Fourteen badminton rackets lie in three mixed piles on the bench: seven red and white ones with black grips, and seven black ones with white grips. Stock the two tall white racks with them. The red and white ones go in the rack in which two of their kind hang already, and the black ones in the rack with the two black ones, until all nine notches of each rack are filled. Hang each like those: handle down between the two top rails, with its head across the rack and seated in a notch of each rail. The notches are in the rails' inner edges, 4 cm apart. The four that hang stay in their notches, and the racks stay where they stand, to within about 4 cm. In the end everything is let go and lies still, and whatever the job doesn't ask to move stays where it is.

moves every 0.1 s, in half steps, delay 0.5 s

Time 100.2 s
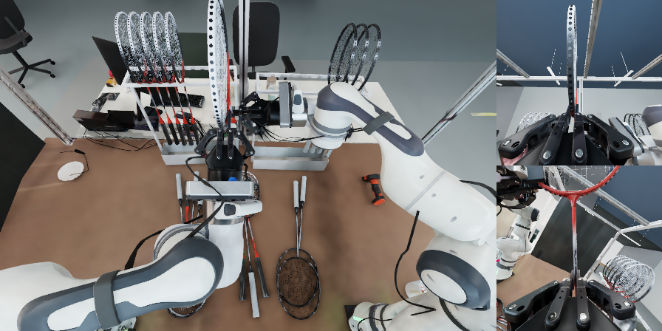C555 R486612376400501497497444583008e616616277 L491580341500443582600498499010e381609239

R626532485484502488500 L480370546502496501491
R600566465469504473500 L479342562503498502491
R562596448457506462500 L478330570502498504491
R514616432449506452500 L477332581
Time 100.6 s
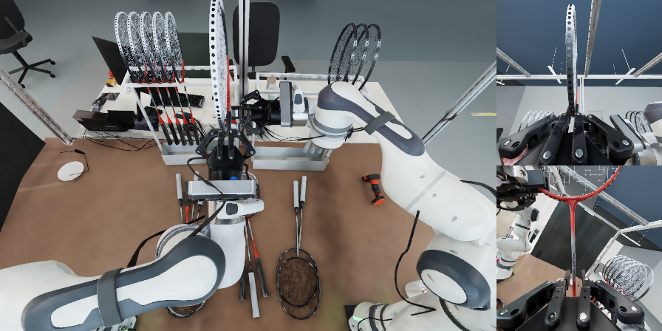C555 R487612377400501498497444583032e616615277 L491581342498444583600499501010e381608239

R485626429446508449500 L477338588502500504491
R472628436446510449500 L474356602502500504491
R469624445448512450500 L472372613
R471616454452514452500 L472398622501502505491
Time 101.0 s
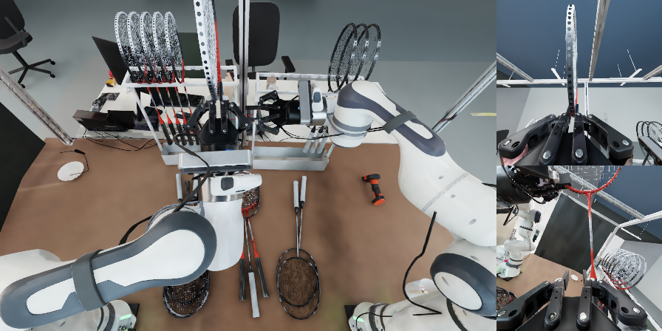C555 R502616378400507499496452588035e621613273 L486564348494443582600498506010e382608242

R475608463457514455500 L472414625501504505491
R479586476465514464500 L483436603503504506491
R480568486475512472500 L491450580504506505491
R486544497485508482500 L506464542506506506491
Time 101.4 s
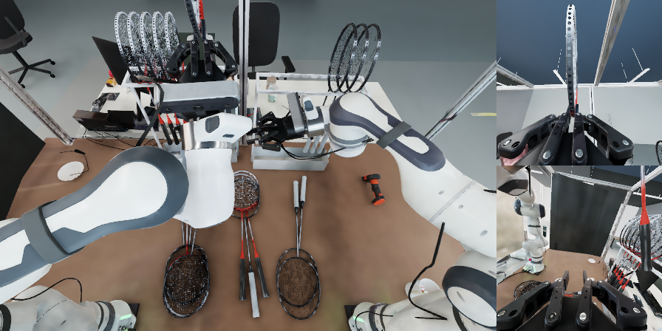C555 R501633368405530494488481597035e622611268 L479542361491444582600498509010e384609249

R489526503494506490500 L515472513506508506491
R490512506500504493500 L519474495506508506491
R490508506 L520476486508506507491
R490506506 L519478483508506507491
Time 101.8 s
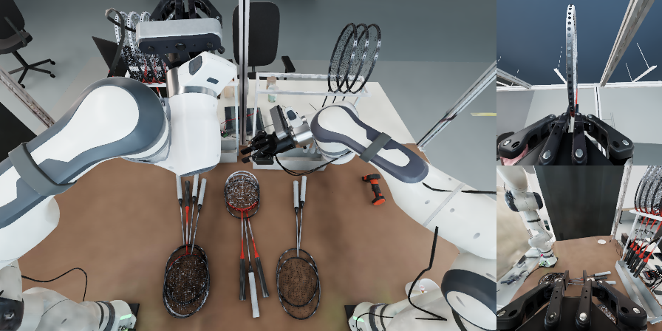C555 R498647361413548489491506599035e621612268 L471533380489446583599498511010e387610260

R490504506 L521482484508506507491
R489502507 L516486488504506505491
R489502507 L511492493
R492502507 L504496498
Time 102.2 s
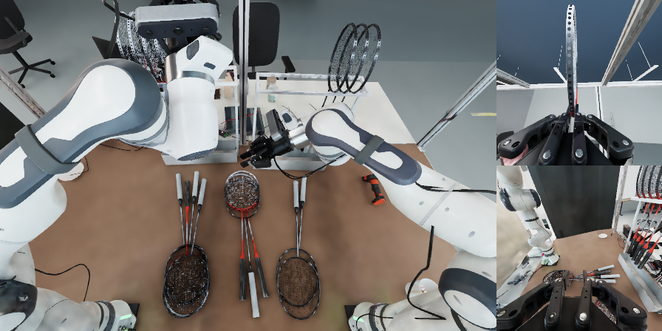C555 R498651360415551488493512599035e620612269 L470531385489446584599497511010e388611265

R497502505
R500502504
hold
hold
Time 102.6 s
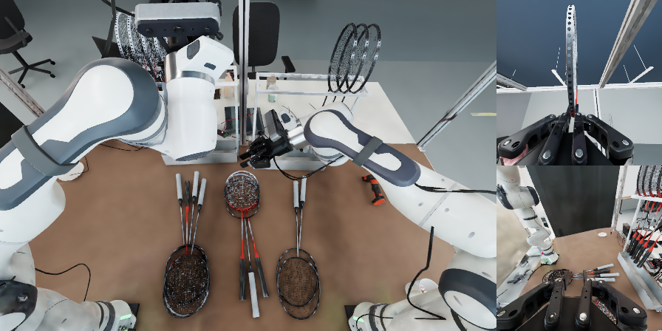C555 R497651360416553489494511599035e620612269 L472529383493444583600499509010e388611265

hold
hold
R499518495496506495490 L496522511
R495538488493512489490 L492542523
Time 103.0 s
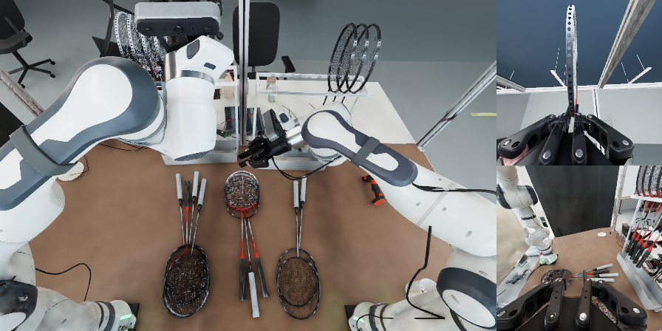C555 R496652361416553489494511599035e619612269 L472528383493444582600500508010e388611265

R486576476484522479492 L487570543496502500491
R480606463477530471500 L482592556494502499491
R476632454472536464500 L472606569491502500491
R478644450470540460500 L465612577491500500491
R483648449468544459500 L459616587488500500491
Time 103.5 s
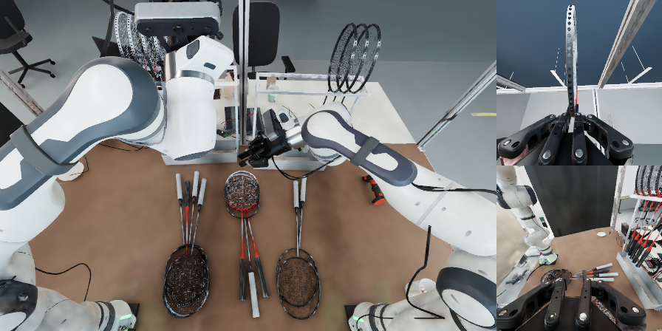C555 R496652361416554490496512599028e619612269 L472529384493444582600500508010e388611265

R489650450467546458500 L455618594487500499491
R496648451466548460500 L455618599485500498491
R500646452466550462500 L453618602485500498491
R507644451465550464500 L452618599483500497491
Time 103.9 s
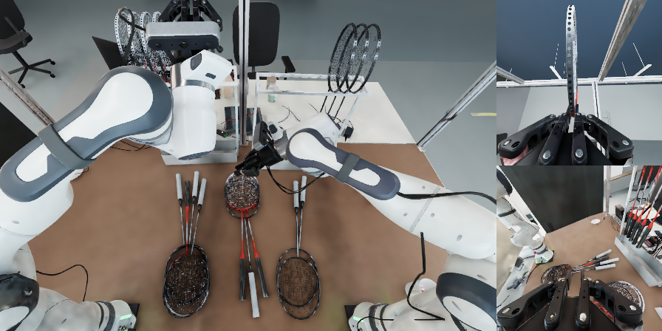C555 R492667358425566495513522597024e617613269 L471541393494447584600500507010e388611266

R512644447464552466500 L453618598481500496491
R519640446467554465500 L454618593479500497491
R524636447469556466500 L453618591477500496491
R528630447474556465500 L451622585472500496491
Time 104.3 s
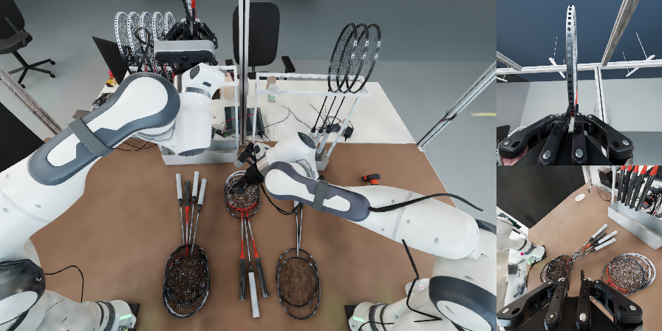C555 R489689350440580498541532586024e612614270 L466559408494453588600500507010e387612270

R532624447480558463500 L450624584469500494491
R537614447488560461500 L450624580467500493491
R540606447493560459500 L448622579467498493491
R541608448498558460500 L452618567469498494491
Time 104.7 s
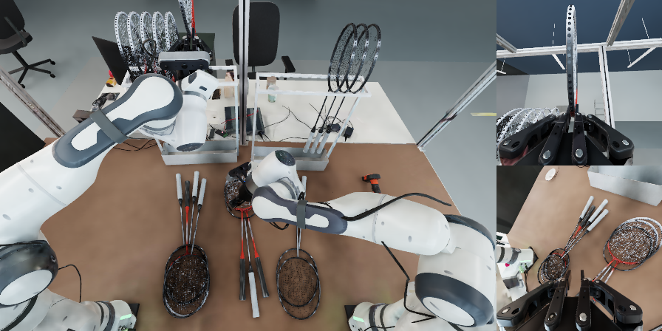C555 R489710343456590497567536565024e607617273 L460577424494462592600501507010e387614276

R543612449499558461500 L456616560470498497491
R543626458500550463500 L463608545471498498491
R542636467500542468500 L467604534474498497491
R537638480500530477500 L472592521479498497491
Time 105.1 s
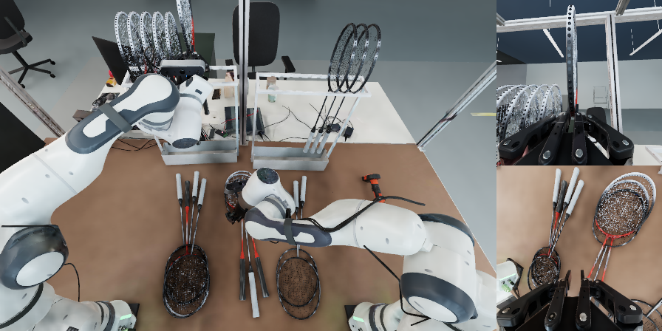C555 R492728335473596498588526539024e601620274 L453596437494475597600500506010e386617282

R530634492501520482500 L478584510483498497491
R521610503501512489500 L481570501487498499491
R515586506500508493500 L484558496492498498491
R509550508500504496500 L483538493495498497491
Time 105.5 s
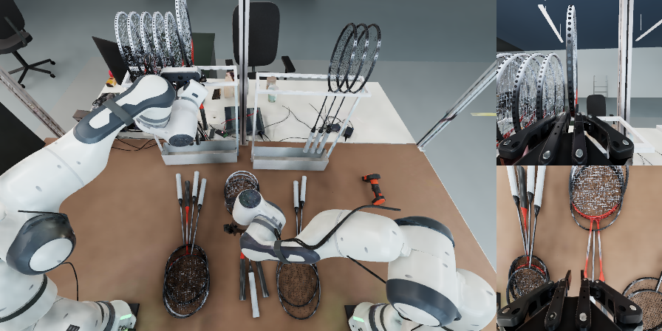C555 R495745327491600503599509514024e594624274 L448614447494489599600499506010e385619287

R509522508 L482520492
R508506507 L482508492
R510498503 L483504490
R512500502 L483504490
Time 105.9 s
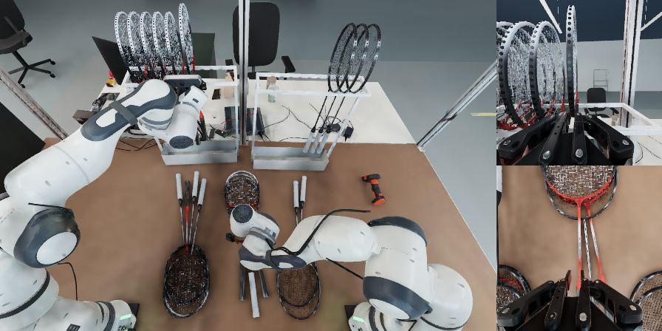C555 R498764325499600503600501504024e586630276 L447626450494496600600500506010e385621290

R515502502 L483504490
R514502499 L483504490
R513502498 L484504491
R512502495 L489504491
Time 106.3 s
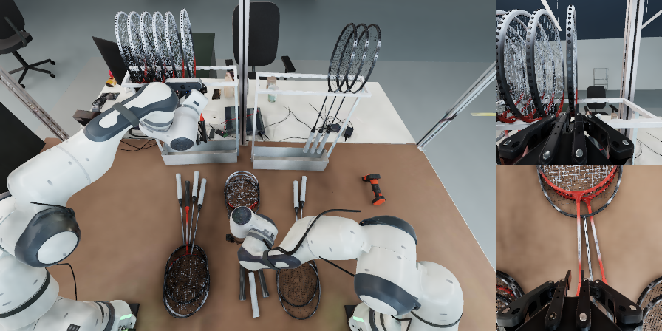C555 R498769325499600503600500503024e584633278 L447629450494498600600500506010e385621290

R510500494 L497498494
R507500495 L504496493
R506498497 L505494496
R504496498 L504496498
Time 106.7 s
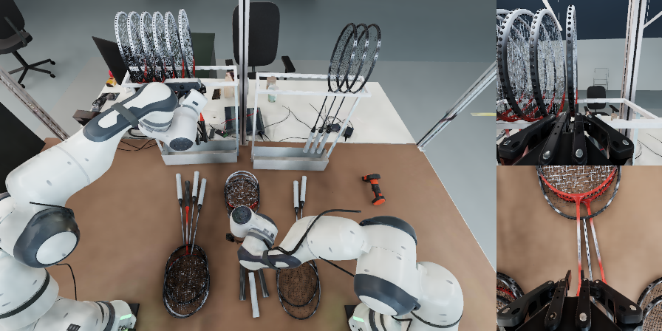C555 R498769326500600504600500502024e584633277 L445629450493498600600499507010e384621289

R503496499 L502496501
R503494499
R503494499 L498498503
R502494501 L498500503
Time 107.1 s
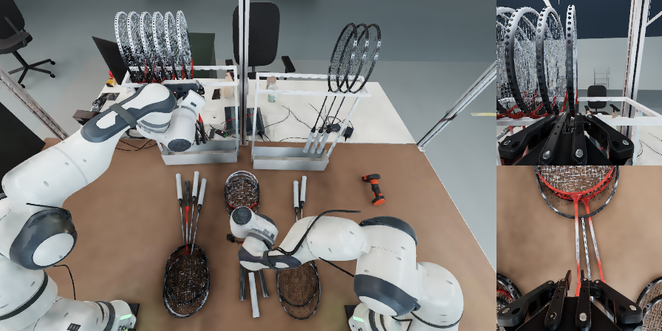C555 R499769326500600504600499502024e583633277 L444630449493498600600499507010e384620288

R500496500
hold
hold
hold
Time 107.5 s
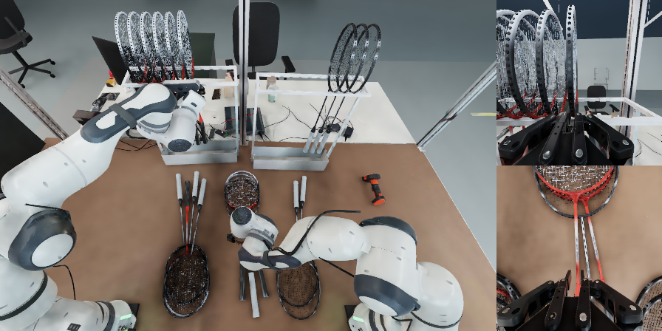C555 R499770326501600504600499502024e584633277 L445629448493498600600499507010e384620288

hold
hold
R501516505 L501500503498500499519
R500532512 L501500503498500499519
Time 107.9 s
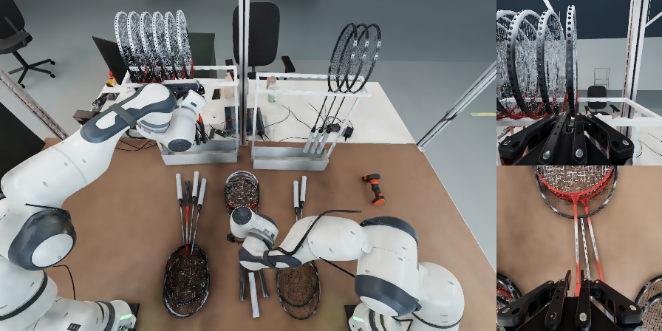C555 R499769326501600504600499502024e584633277 L444629448493498600600499507010e384620288

R500546516 L502500492498500499518
R496560519 L504502481498500499509
R492562518 L504502465
R485560519 L500504452
R480544519501496505500 L499504430
R500500500500500500500 L500500500500500500500
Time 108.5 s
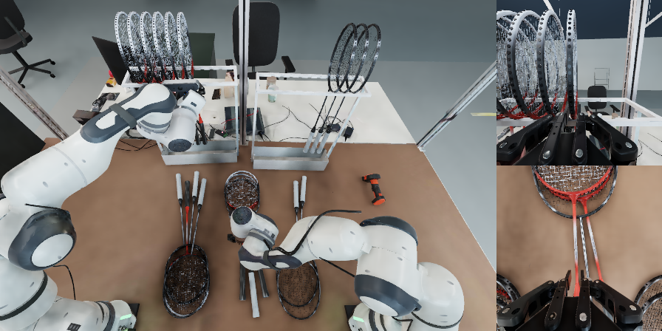C555 R500770326502600504600498502024e584633277 L444629448493498600600499507024e384620288

L500500500
L499504511
L500508509
L501508510
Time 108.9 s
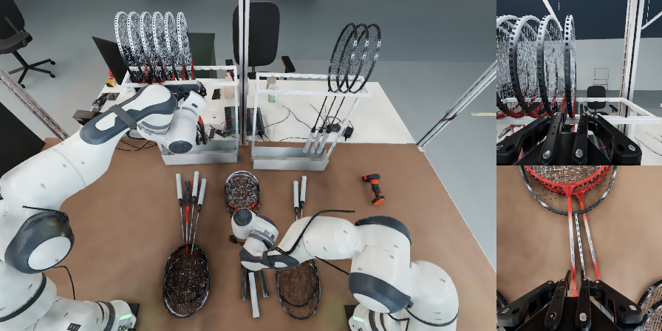C555 R502775326503600503600497502025e582635278 L446629446493498600600499507029e384619287

L501508510
Re500500500 L501508510
Re500500500 L501508510
Re500500500 L500508509
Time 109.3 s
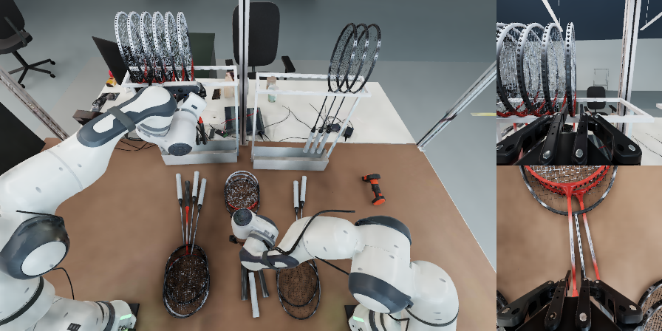C555 R502775326503600503600497502025e582635278 L446628444493497600600499507029e384618284

Re500500500 L500504507
L501500505
L503498502
L504498500
L505498499
L504500498
hold
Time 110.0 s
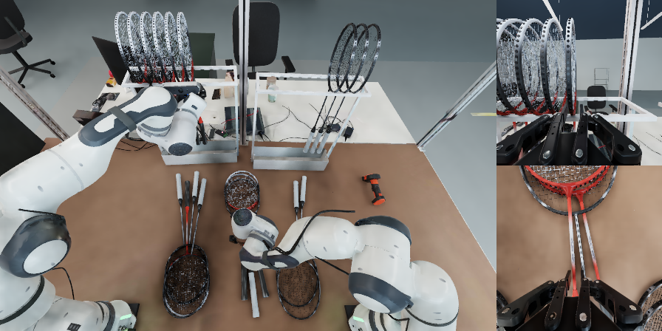C555 R502775326503600503600497502025e582635278 L446629445493498600600499507029e384618285

hold
hold
hold
hold
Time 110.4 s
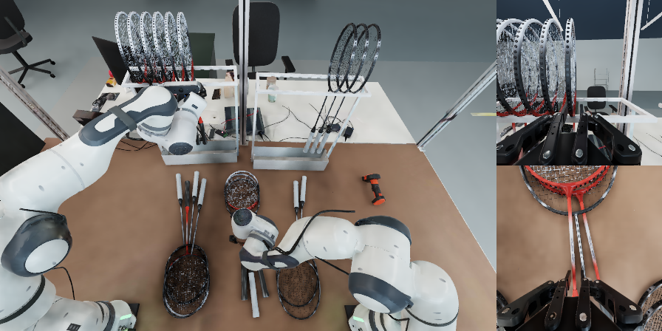C555 R502775326503600503600497502025e582635278 L446628445493497600600499507029e384618285

hold
Le500500500
L500500500e500500500
Le500500500
Le500500500
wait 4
R494500506501498503500
R487500511
R482500515501496505500
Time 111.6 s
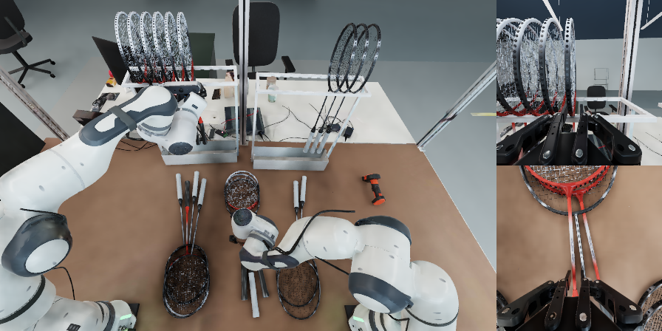C555 R502775326503600503600497502025e582635278 L446629445493498600600499507029e384618285

R477500519501494505500
R477500519501494505500
R480502519501494505500
R484504516500494504500
R487506515500494504500
R488508514500494504500
R486508513500494504500
R487508511500496504500
R486508508
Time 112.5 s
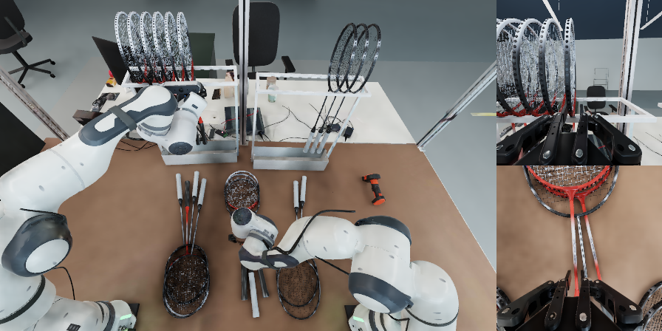C555 R501774327503600504600497502025e582635278 L446628445493498600600499507029e384618285

R487508502
R490506497
R494504494
R498500496
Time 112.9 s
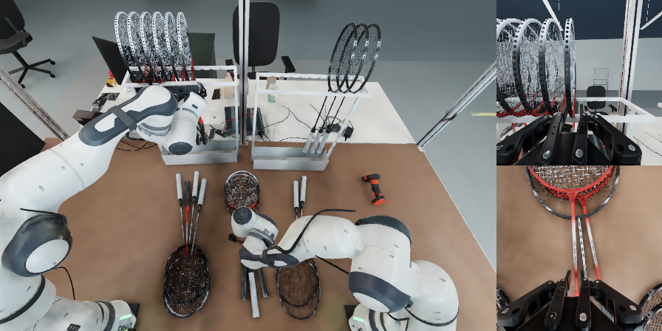C555 R501774328502600504600498503025e582635279 L446628445493498600600499507029e384618285

hold
hold
hold
hold
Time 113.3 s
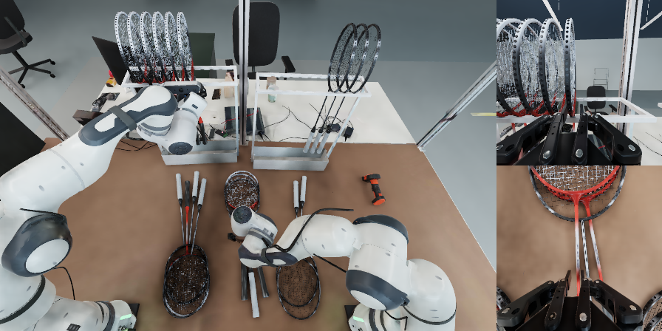C555 R500775329501600504600499505025e581636280 L446628445493498600600499507029e384618285

R502498497
R502498497
R502498497
R502498497
R502498497
R502504497 L501500489
R503508499 L501500478
R503514499 L502500464
R503518499 L501502450
R502522501 L498504432
R502526501 L496506419
R499520502 L495504405503496499500
R499516502 L495502396504494500500
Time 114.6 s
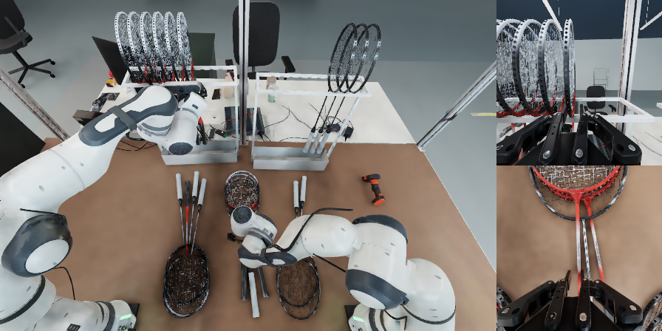C555 R499775329500600504600499504025e581637280 L447628444494498600600499506029e384618285

R498510503 L498496391507492504518
R498508503 L502492388509490505518
R498508503500500500476 L508486389512488511515
R498508503500500500476 L510482393513486514506
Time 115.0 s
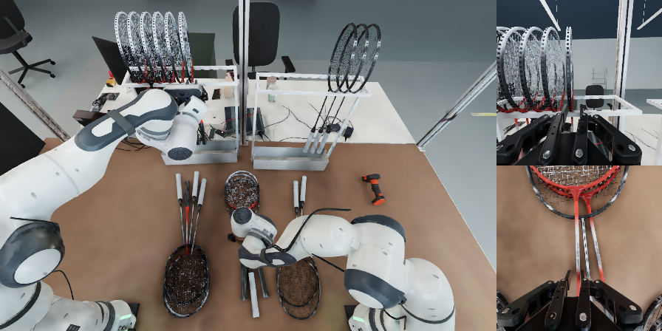C555 R500777328501600503600499504025e581637280 L449628438495498600600500505029e384615280

R498508503500500500479 L518476400516484521500
R498506503502500501489 L521470406517484523500
R498480503502500501493 L526468411518484524500
R498456503502500501493 L526466414517484526500
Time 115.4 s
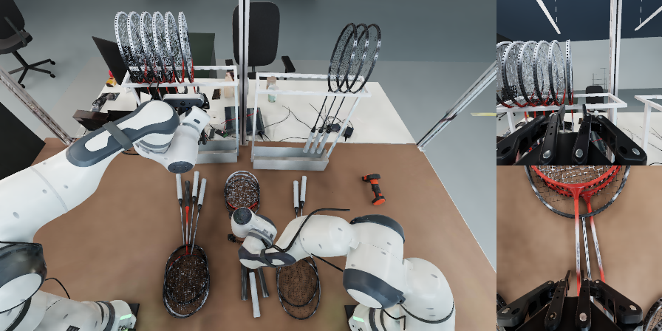C555 R500778328501600503600499504023e580638281 L452626425494496600600503506044e383612270

R500408504502498501493 L526464414517488526500
R502362504502496501493 L525464413516492525500
R508322507504486505493 L521462411517496523500
R513298510505476507493 L519462407515500522500
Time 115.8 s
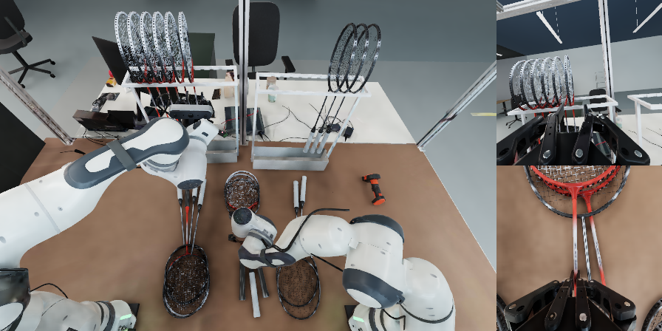C555 R500778328501600503600499504008e580638281 L457622412490489599599511511046e383610262

R517296514510462515493 L516462403515504522500
R525302517512452519493 L515464401513508521500
R530316520515444522493 L513466397511512520500
R531324522516440525493 L514470395510518519500
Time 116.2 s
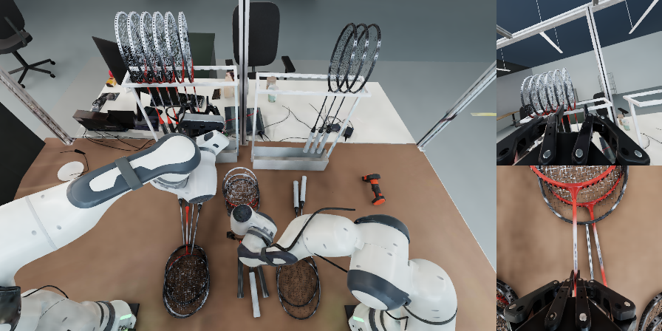C555 R497769330498600505600502505008e583634279 L463617401488482598596522515046e383609257

R526330524518436529493 L511472396508520518500
R520332525522436531493 L509472395508522518500
R517334526523436532493 L508474397508522518500
R515334527523436532493 L507476398508522518500
